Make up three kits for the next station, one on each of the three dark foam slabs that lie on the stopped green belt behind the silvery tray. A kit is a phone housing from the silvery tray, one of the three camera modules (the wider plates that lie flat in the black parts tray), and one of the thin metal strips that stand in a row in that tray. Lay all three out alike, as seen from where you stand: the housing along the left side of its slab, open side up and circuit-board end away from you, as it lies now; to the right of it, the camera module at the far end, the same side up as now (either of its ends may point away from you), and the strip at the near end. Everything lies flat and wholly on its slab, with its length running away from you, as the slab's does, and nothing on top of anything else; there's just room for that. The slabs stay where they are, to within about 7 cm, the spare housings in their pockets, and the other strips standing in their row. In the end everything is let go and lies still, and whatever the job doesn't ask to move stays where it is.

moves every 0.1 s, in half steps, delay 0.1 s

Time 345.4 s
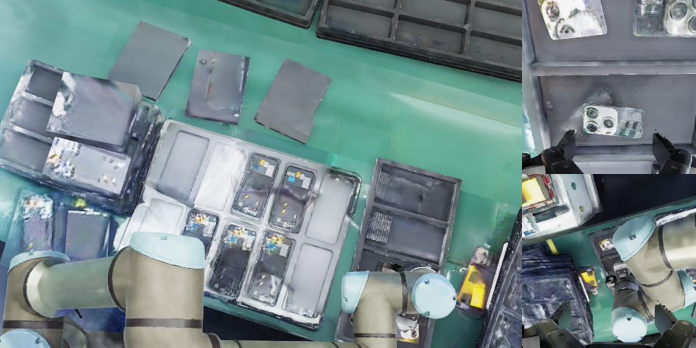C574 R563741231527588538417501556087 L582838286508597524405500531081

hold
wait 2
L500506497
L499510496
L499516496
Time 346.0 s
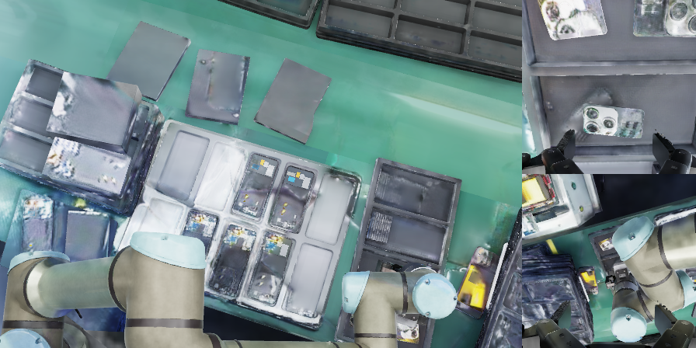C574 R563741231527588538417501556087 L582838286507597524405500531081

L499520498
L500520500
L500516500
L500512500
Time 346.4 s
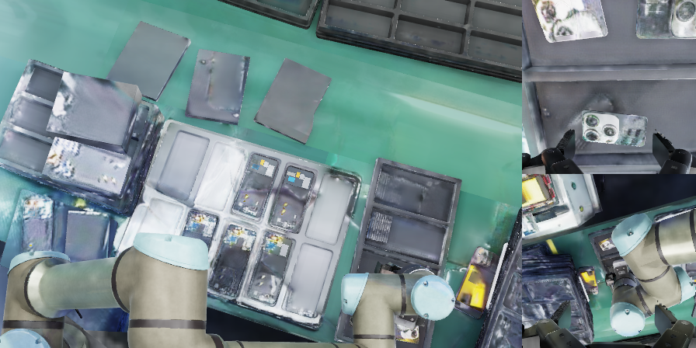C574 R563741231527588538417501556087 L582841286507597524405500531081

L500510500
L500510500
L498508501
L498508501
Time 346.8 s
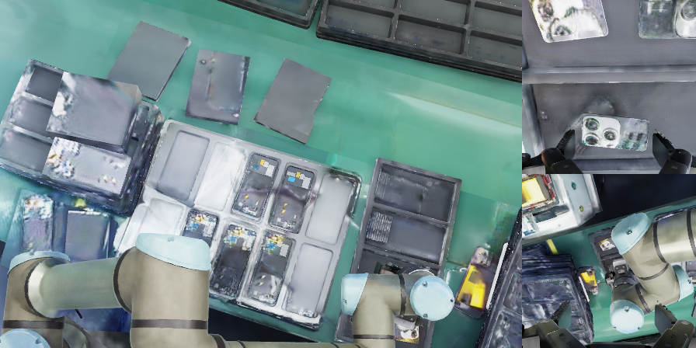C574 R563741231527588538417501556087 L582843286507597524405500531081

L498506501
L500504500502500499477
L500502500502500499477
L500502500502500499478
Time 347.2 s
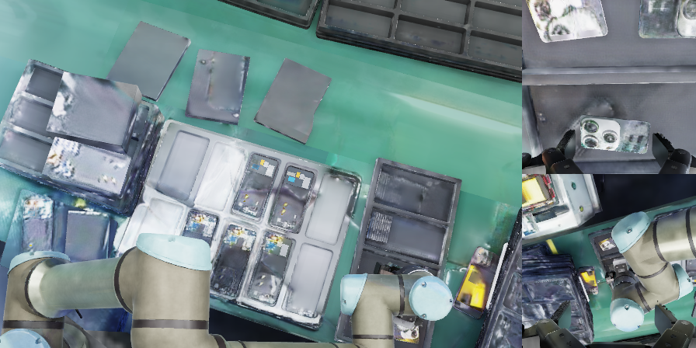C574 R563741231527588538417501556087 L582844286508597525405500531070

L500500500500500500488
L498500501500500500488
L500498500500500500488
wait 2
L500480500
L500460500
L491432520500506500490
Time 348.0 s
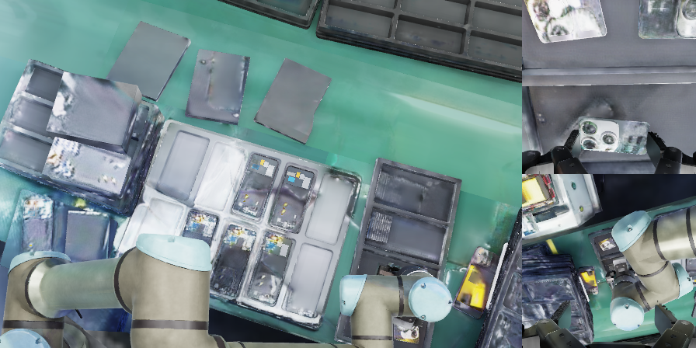C574 R563741231527588538417501556087 L582841286508597525405500531070

L485420541500514500490
L465430589500530500490
L452450621500542500490
L439474649500554500490
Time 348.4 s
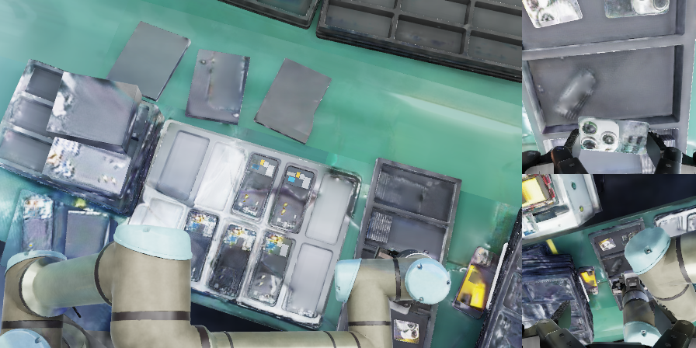C574 R563741231527588538417501556087 L578830295511597524409500542071

L439484649500560500490
L439492652500566500490
L439494652500568500490
L439494652500572500490
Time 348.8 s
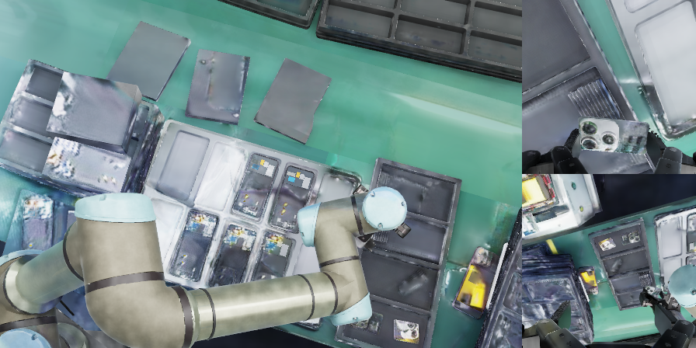C574 R563741231527588538417501556087 L566828326519597517436500577071

L438496651500574500490
L438498651500574500490
L438500651500572500490
L436500652500570500490
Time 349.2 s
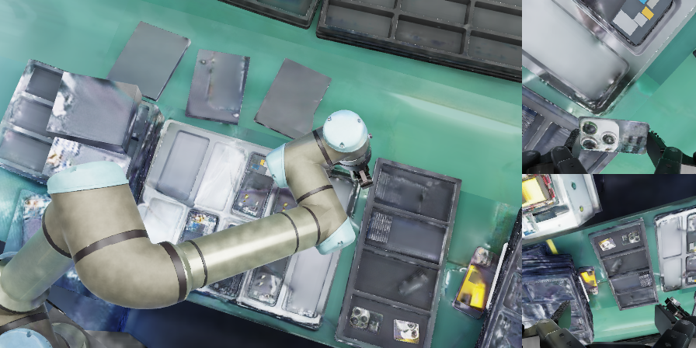C574 R563741231527588538417501556087 L555826353525597506477500597071

L439500652500568500490
L438504651500560500490
L438506651500556500490
L442514634498544501490
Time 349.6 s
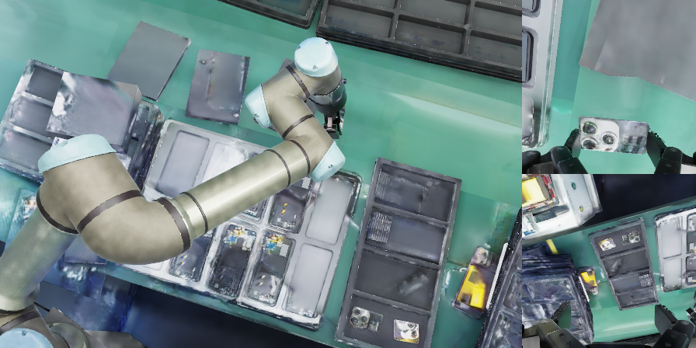C574 R563741231527588538417501556087 L544826380526597496517500599071

L451518619498534501490
L466530581500518500490
L476536556500510500490
L489530522
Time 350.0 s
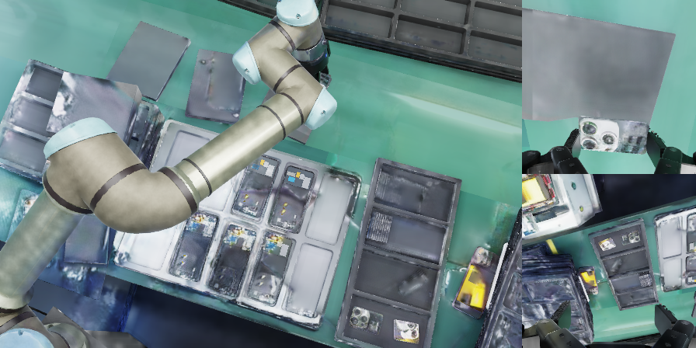C574 R563741231527588538417501556087 L537830397525597492532500595071

L496514511
L498504501
hold
hold
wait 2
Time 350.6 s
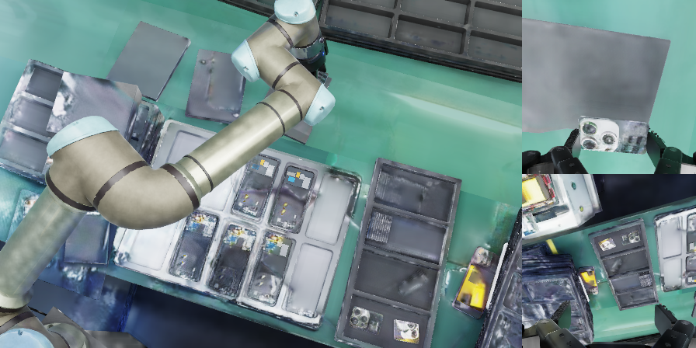C574 R563741231527588538417501556087 L536832399524597491533500594071

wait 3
L501510502
L503522503
L503530503
L501532502
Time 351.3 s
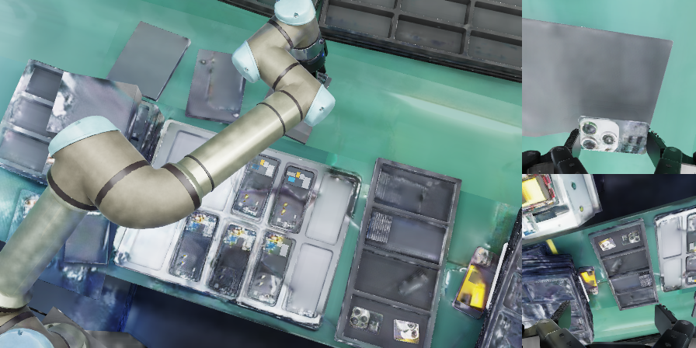C574 R563741231527588538417501556087 L536835399524597491533500594071

L500528500
L500526500
L500518500
L500514500
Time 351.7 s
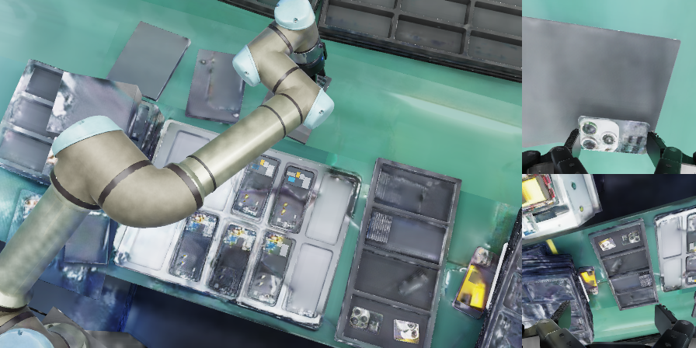C574 R563741231527588538417501556087 L536840399524597491533500594071

L500510500
L500508500
L500504500500502500514
L499504498500502500509
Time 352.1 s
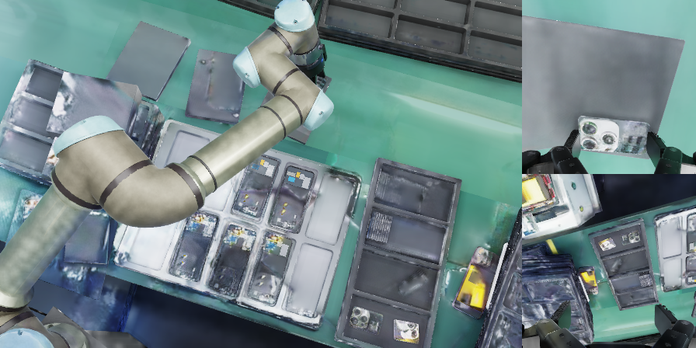C574 R563741231527588538417501556087 L536841399524597491533500594071

L499502498500502500509
hold
hold
hold
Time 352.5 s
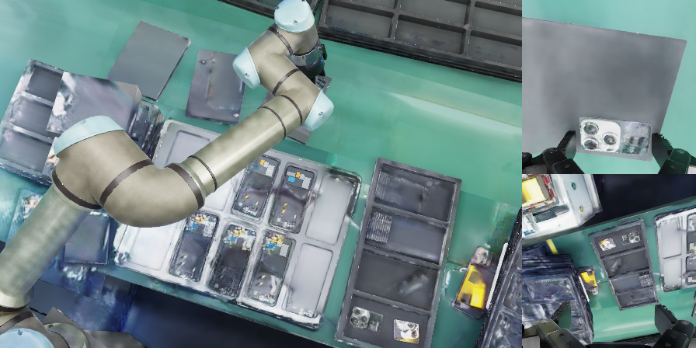C574 R563741231527588538417501556087 L536842399524597491534500594079

hold
L500480500
L502462499
L509442477501480502490
L517434455502462506490
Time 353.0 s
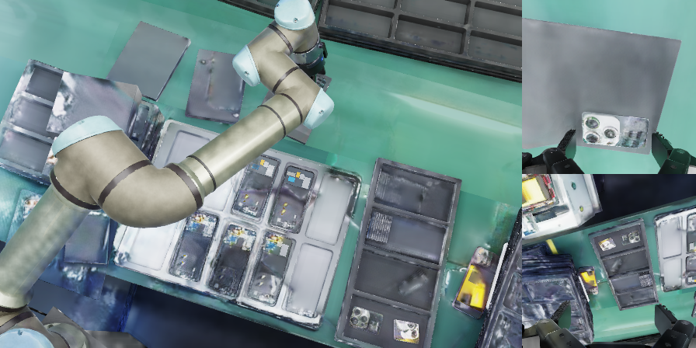C574 R563741231527588538417501556087 L536838399524597491533500595079

L527448423503432510491
L533464408502416512500
L532486401499402514500
L531488406497402513500
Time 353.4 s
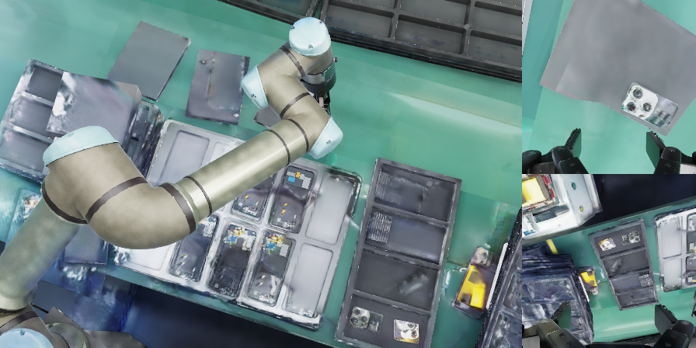C574 R563741231527588538417501556087 L542829383518598503483500599070

L528496414495402512500
L526498416495404512500
L526500421489404512500
L526500421488404510500
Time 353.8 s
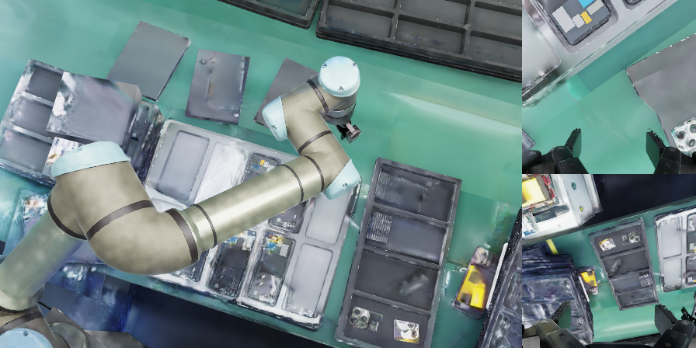C574 R563741231527588538417501556087 L546829370508599507434500576070

L525498424488402507500
L524506423488402507500
L525506424487402503500
L527506423486402502500
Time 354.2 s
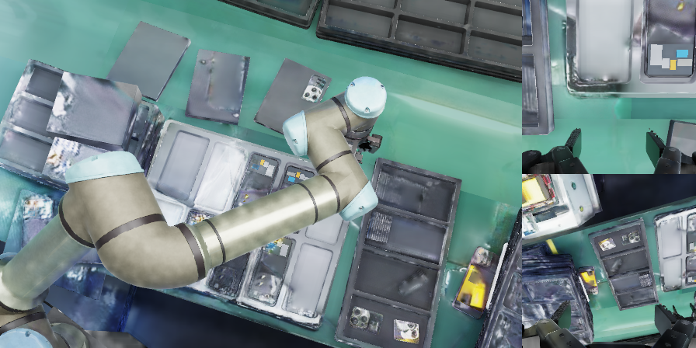C574 R563741231527588538417501556087 L551828355500600501401500516070

L526506419486402499500
L526500419485402497500
L529500416486404493500
L531500415486404493500
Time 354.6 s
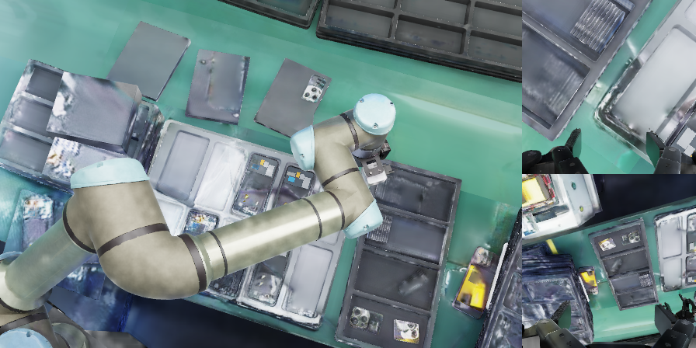C574 R563741231527588538417501556087 L555830343503600493408500462070

L533506408490404491500
L533508402490402491500
L535518401493412488500
L535524401494420489500
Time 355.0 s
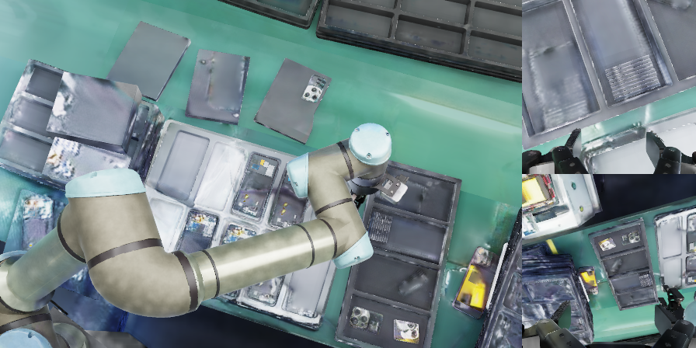C574 R563741231527588538417501556087 L561831324515598492453500412070

L525536427496452493500
L516540453499476496500
L507526484
L502516490
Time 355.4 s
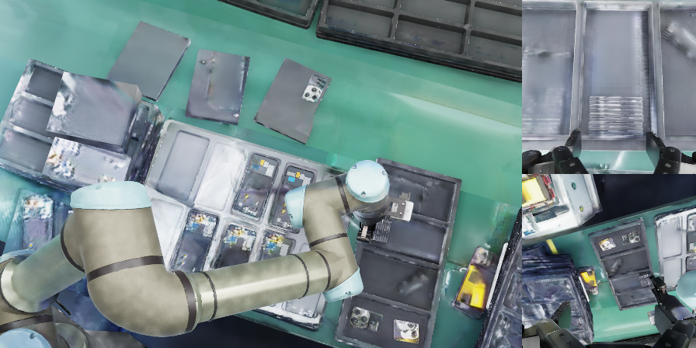C574 R563741231527588538417501556087 L564837314521598495473501404070

hold
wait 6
L506498498498536501500
L513494494498572501500
L516492494500598500500
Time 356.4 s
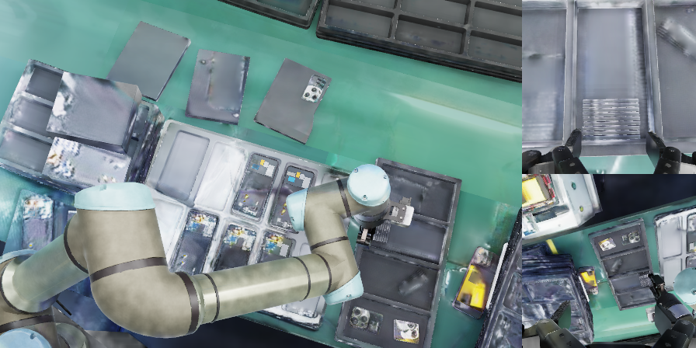C574 R563741231527588538417501556087 L565837313519598492462500408070

L513494497500598500500
L512496498500598500500
L512496498498600501500
L509496498499600498500
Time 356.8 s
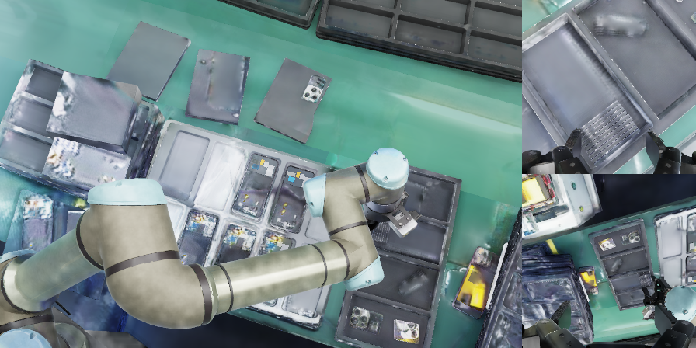C574 R563741231527588538417501556087 L568836312511598482415500448070

L507498499499600498500
L507498499499598498500
L509500498500598500500
L509500495500600500500
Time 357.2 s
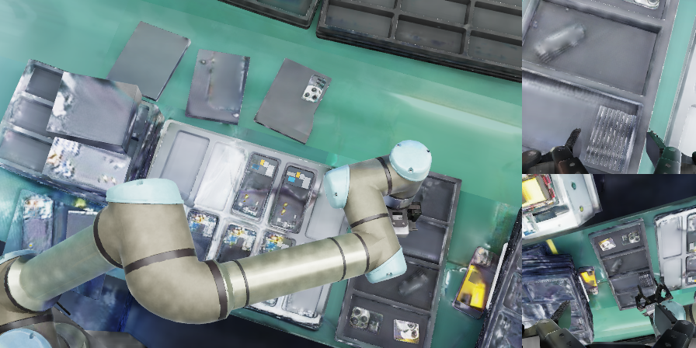C574 R563741231527588538417501556087 L570836312497598479401500516070

L509502498500600500500
L509502498500600500500
L512502498500600500500
L510502497500600500500
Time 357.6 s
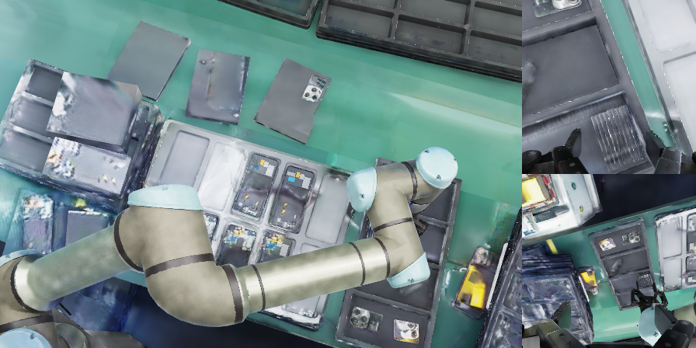C574 R563741231527588538417501556087 L571836311486598484424500565070

L512502498500600500500
L512504498500600500500
L516506497500600500500
L517508496500598500500
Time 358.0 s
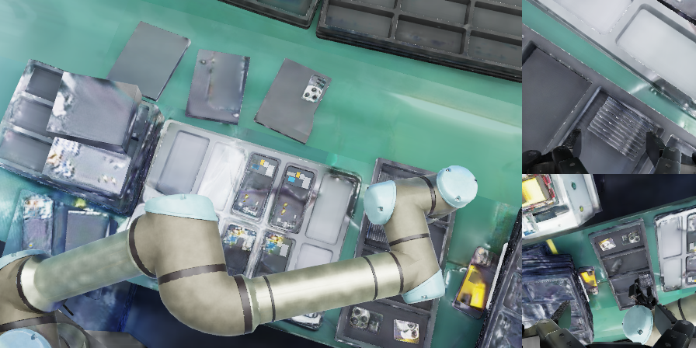C574 R563741231527588538417501556087 L574836310479598497486500599070

L522510495500596500500
L516508497500560500500
L507504499500526500500
hold
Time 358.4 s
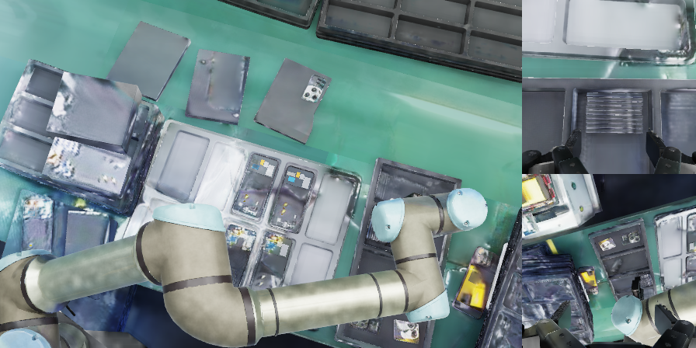C574 R563741231527588538417501556087 L577838310479598506528500596070

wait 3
L500504500
L501508502
L501510502
L501510502
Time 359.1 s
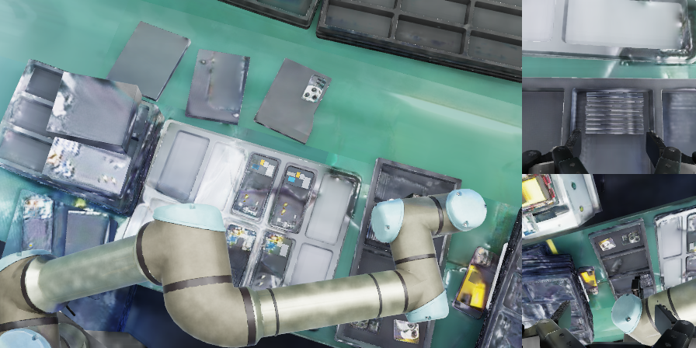C574 R563741231527588538417501556087 L577839310479598506528500596070

L500512500
L498512501
L498510501
L500508500
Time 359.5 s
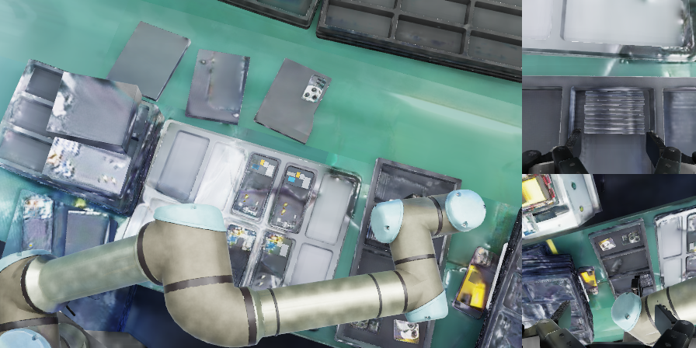C574 R563741231527588538417501556087 L577840310480598506528500596070

L500508500
L500508500
L500504500
L497504500
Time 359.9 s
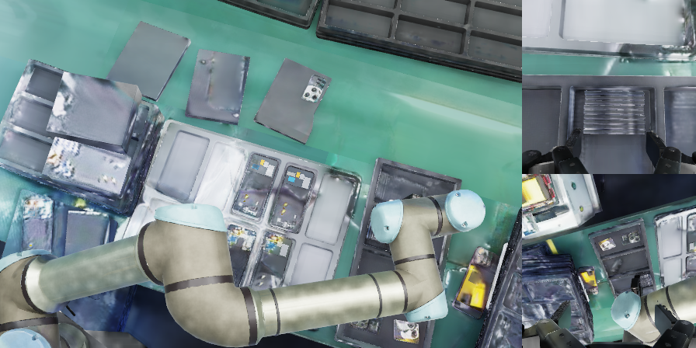C574 R563741231527588538417501556087 L577841310479598506528500596070

hold
hold
L503496500
L503496500
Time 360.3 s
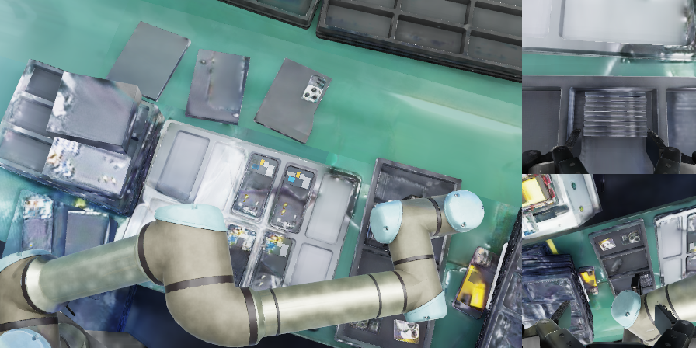C574 R563741231527588538417501556087 L577842310479598506528500596070

hold
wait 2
L497502500
hold
hold
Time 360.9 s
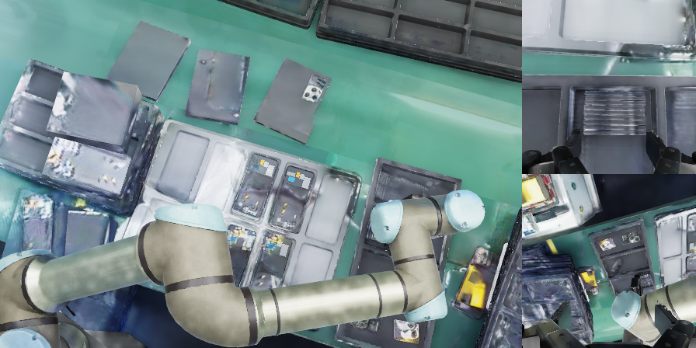C574 R563741231527588538417501556087 L577841310479598506528500596070

hold
hold
hold
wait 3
L500500500499500498488
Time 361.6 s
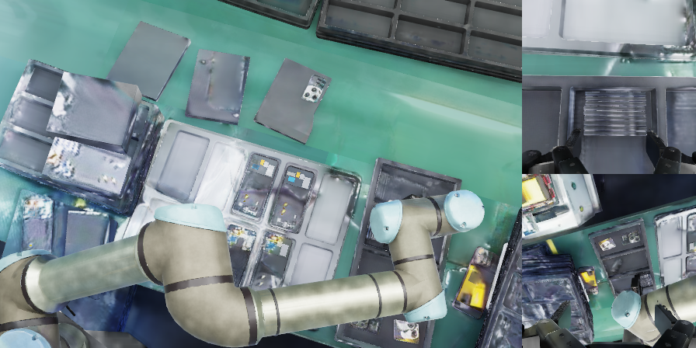C574 R563741231527588538417501556087 L577841310479598506528500596070

L500502500499500498488
L498502501500500500488
L498502501501500502494
L498502501500500500494
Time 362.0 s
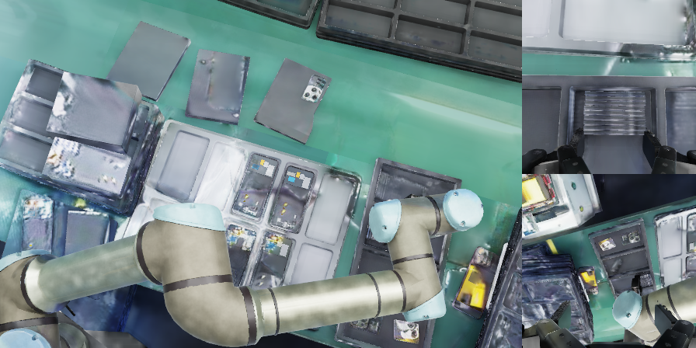C574 R563741231527588538417501556087 L577841310480598506527500596064

L500506497500500500494
L500504497
hold
hold
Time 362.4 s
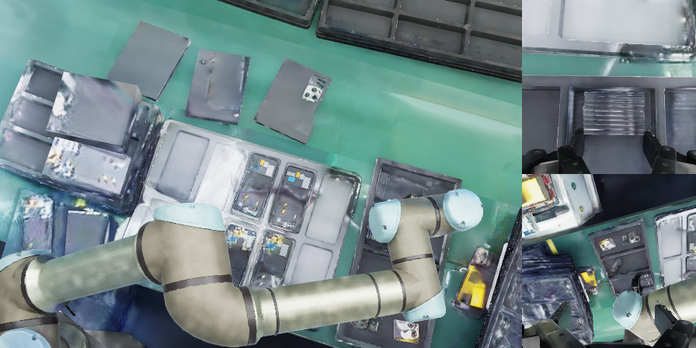C574 R563741231527588538417501556087 L577841310480598506527500596064

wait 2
L500484500
L500468500
L485446520498500494490
L472432539495502488490
L443442576491504474490
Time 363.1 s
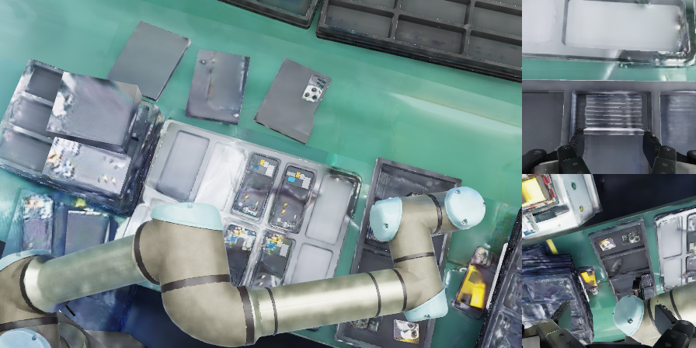C574 R563741231527588538417501556087 L575836311481598505528500596064

L430458597489506462490
L413476617485508450490
L414482619482508444490
L411490621479510440490
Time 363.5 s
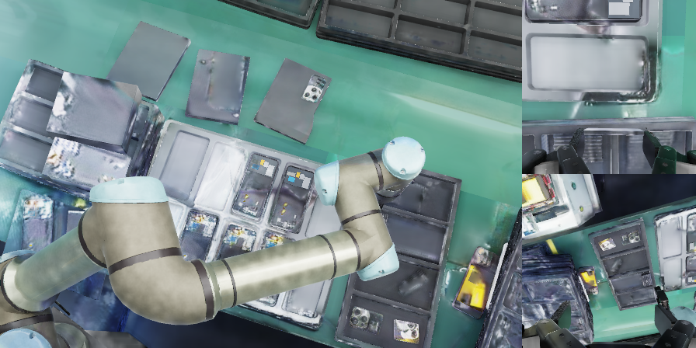C574 R563741231527588538417501556087 L562830328505600498532501595064

L411490621479510437490
L411490621477510438490
L409490622477510441490
L411492621478510445490
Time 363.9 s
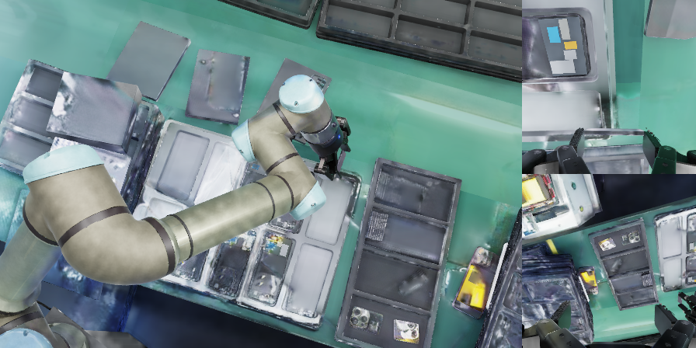C574 R563741231527588538417501556087 L544828353546587481538501592064

L410502617479508450490
L420510603484506462490
L431516592487504472490
L453524562493502485490
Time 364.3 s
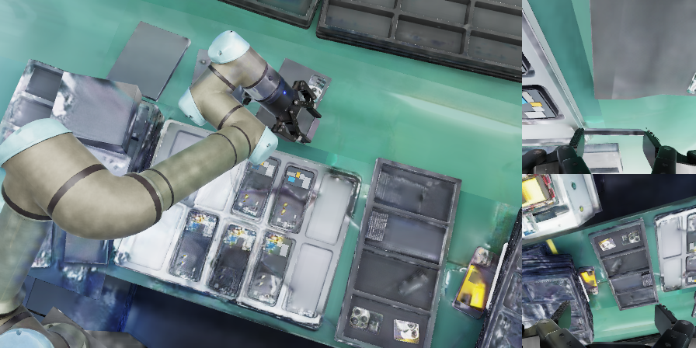C574 R563741231527588538417501556087 L530829372565569469543500590064

L468530542496500493490
L486520517
L493508511
hold
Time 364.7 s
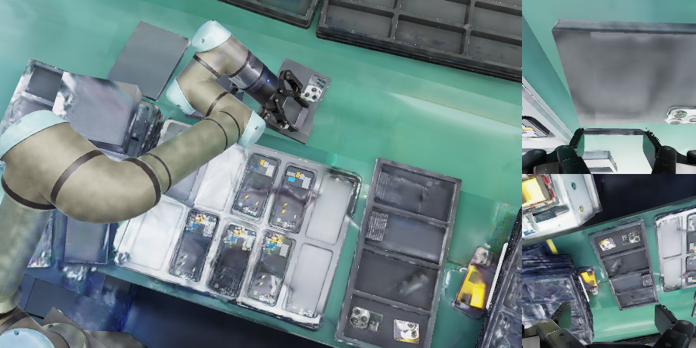C574 R563741231527588538417501556087 L526833377567567468543501590064

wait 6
L501504502
L501510502500502500490
L501514502
L500514500
L500512500
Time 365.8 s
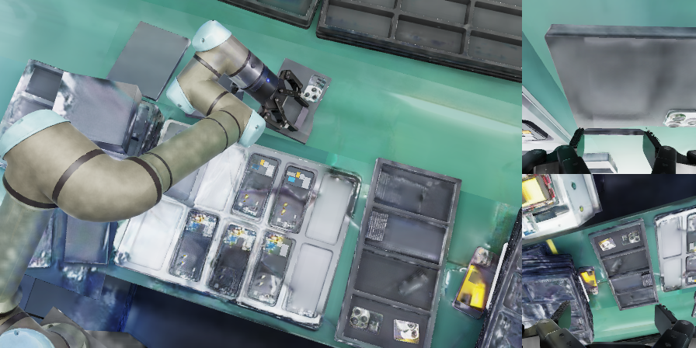C574 R563741231527588538417501556087 L526835378567567467544500590064

L500508500
L500506500500500500514
L499504498500500500510
L499504498500500500510
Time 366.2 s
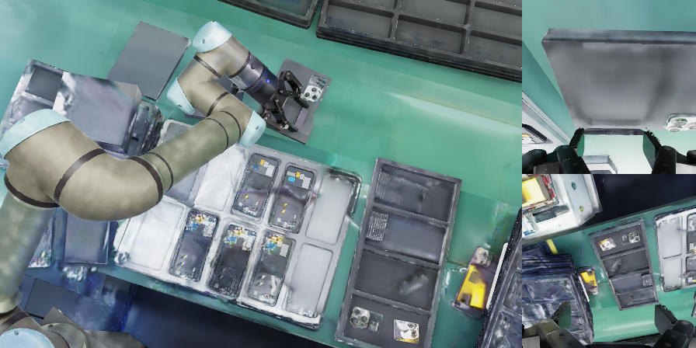C574 R563741231527588538417501556087 L526836378567567467544500590068

hold
hold
hold
hold
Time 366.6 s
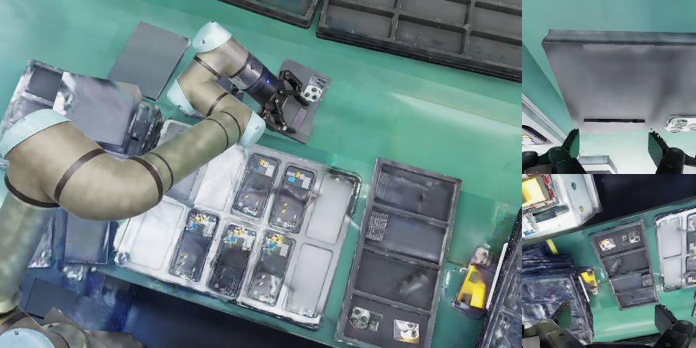C574 R563741231527588538417501556087 L526836377567567467544500590073

L501484494
L498466488
L496462454505476512500
L494470424509450524500
L493484410509422536500
L492488421506412542500
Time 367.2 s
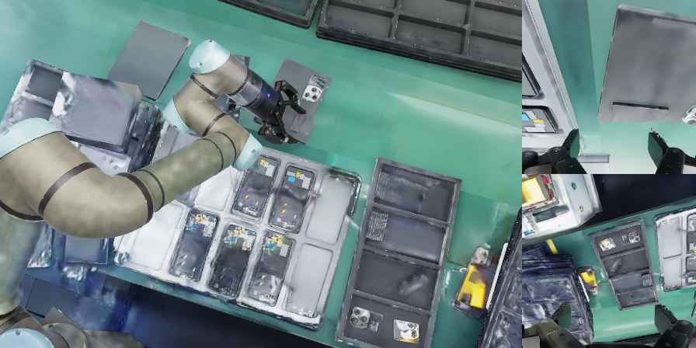C574 R563741231527588538417501556087 L525832369565574482525501597073

L491494427499406545500
L491496430494406546500
L491500430487408544500
L489500431482408541500
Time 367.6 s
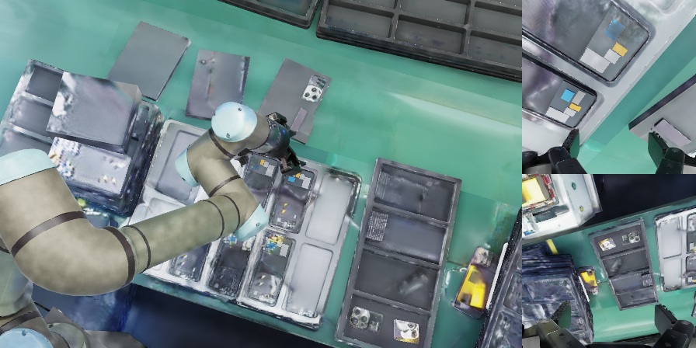C574 R563741231527588538417501556087 L523832355541590513468501595073

L490502428475406536500
L493502425470406533500
L493512417466408528500
L493522410464412522500
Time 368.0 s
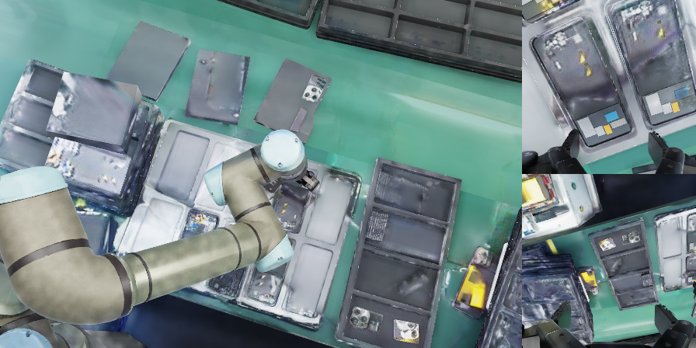C574 R563741231527588538417501556087 L521833342510599513420500560073

L494536427475440513500
L495542450487470506500
L498528478497494500500
L499514490
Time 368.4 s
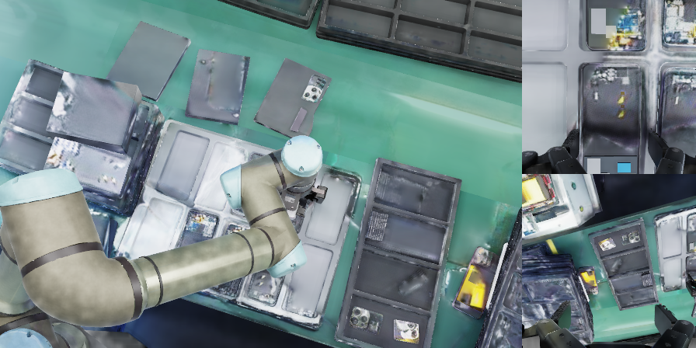C574 R563741231527588538417501556087 L519839331499600500405499530073

hold
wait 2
L503504497
L504512499
L503514497
